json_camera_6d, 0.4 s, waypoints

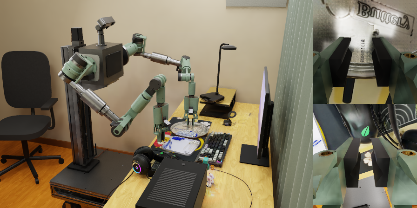R 25 188 1619, 1 94 34, -64 27 -72, 12. L 239 134 2082, 0 94 35, -99 -5 15, 23. Camera 859, 0 -94 -34
{"right": {"position": [0.025, 0.188, 1.619], "rotation": [0.768, 0.212, -0.604, -0.640, 0.267, -0.721], "gripper": 0.012}, "left": {"position": [0.239, 0.134, 2.082], "rotation": [-0.159, 0.344, -0.925, -0.987, -0.053, 0.150], "gripper": 0.023}}

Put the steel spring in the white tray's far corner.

{"right": {"position": [0.026, 0.187, 1.619], "rotation": [0.769, 0.208, -0.604, -0.639, 0.265, -0.722], "gripper": 0.012}, "left": {"position": [0.239, 0.134, 2.082], "rotation": [-0.151, 0.345, -0.926, -0.989, -0.050, 0.142], "gripper": 0.022}}
